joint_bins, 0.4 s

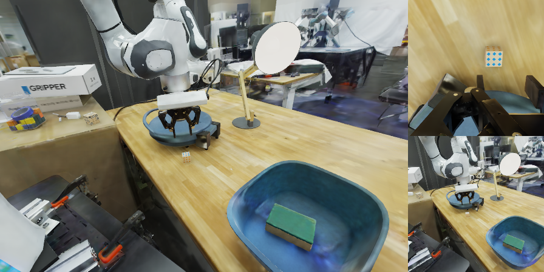R joints -12 16 8 -142 7 162 -57, 491 -24 124, 8 7 -99, -70 71 0, 53. Camera 65 -417 423, 72 51 -48, 55 -84 -6

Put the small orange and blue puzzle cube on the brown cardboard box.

129 151 127 134 126 145 128 156
